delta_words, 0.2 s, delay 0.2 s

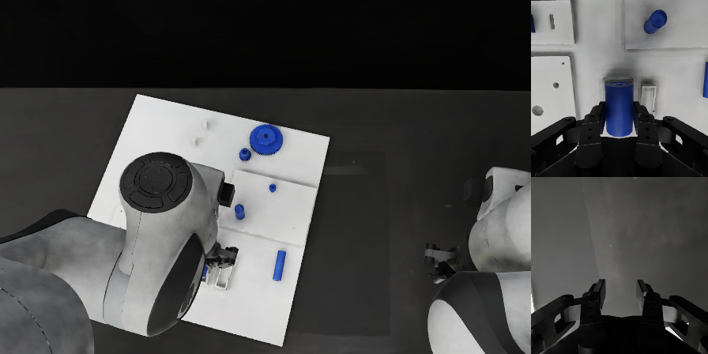R 262 665 124, 0 100 0, 97 0 -23, 36. L -106 760 173, 0 100 0, 97 0 -26, 30. Camera 822, 0 93 38, 100 0 0

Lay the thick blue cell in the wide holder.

R right 0 close 1 L left 2 away 1 tipaway 0 close 30
